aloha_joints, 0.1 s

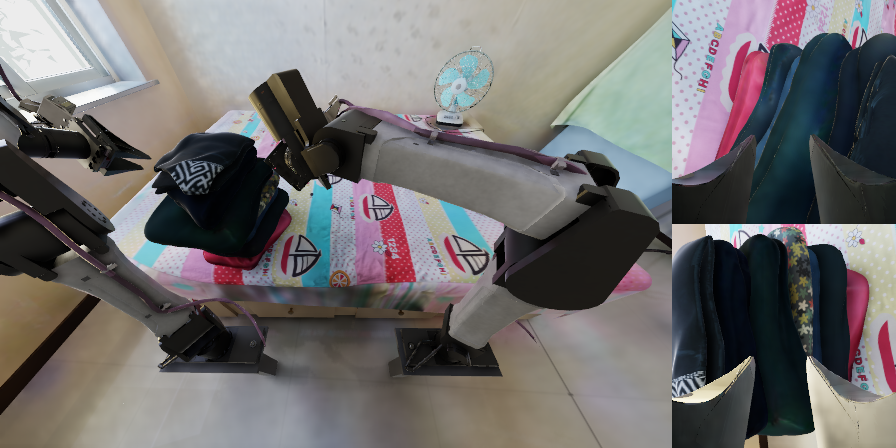R joints 61 98 99 -34 34 75, 299 115 328, 83 33 -44, -13 -67 -74, 39. L joints 50 106 112 -56 49 -2, 370 520 307, 85 -16 -51, 21 -77 60, 40. Camera -86 -9 567, 67 1 -75, 1 -100 0
[0.870, 1.846, 1.957, -0.983, 0.847, -0.033, 0.46, 1.061, 1.706, 1.733, -0.596, 0.601, 1.307, 0.44]

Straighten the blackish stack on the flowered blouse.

[0.907, 1.815, 1.971, -0.968, 0.775, 0.003, 0.46, 1.082, 1.708, 1.705, -0.605, 0.590, 1.293, 0.46]
